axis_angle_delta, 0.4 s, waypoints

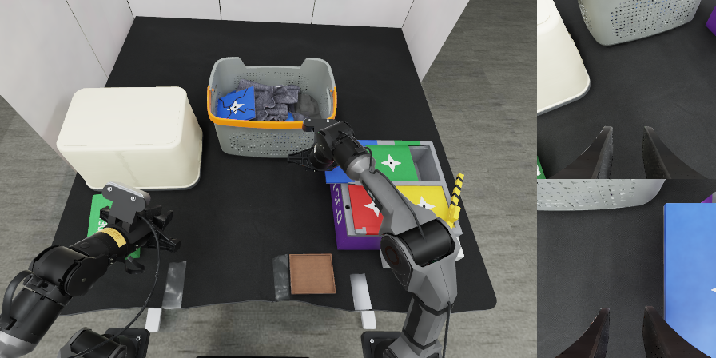R 448 -147 147, 32 1 -95, 1 -100 0, 22. L 248 196 268, 70 -31 -65, -40 -92 0, 20. Camera -4 -7 857, 50 -2 -87, 1 -100 2

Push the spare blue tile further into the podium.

right position: 0.2 -0.3 -0.9; rotation: -0.08 0.38 -0.92 0.6; gripper: 2.2
left position: 0.0 0.0 -0.1; rotation: 0.41 -0.17 -0.89 0.5; gripper: 2.0
